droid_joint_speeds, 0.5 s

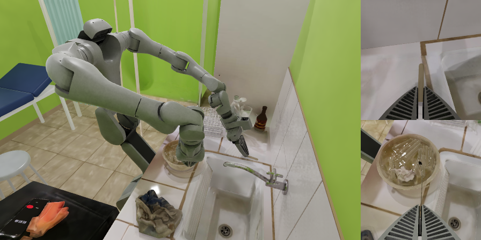R joints 25 -52 -132 -76 41 9 70, 516 -229 144, -12 38 -91, 96 29 -1, 2. L joints 16 15 79 -51 -100 41 36, 744 52 21, 54 -8 -84, -14 -99 0, 9. Camera 684 -806 777, -28 78 -56, 94 34 0

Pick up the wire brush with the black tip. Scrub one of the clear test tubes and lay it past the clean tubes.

[0.00, 0.00, 0.00, 0.00, 0.00, 0.00, 0.00, 1.00, 0.00, 0.00, 0.00, 0.00, 0.00, 0.00, 0.00, 0.80]
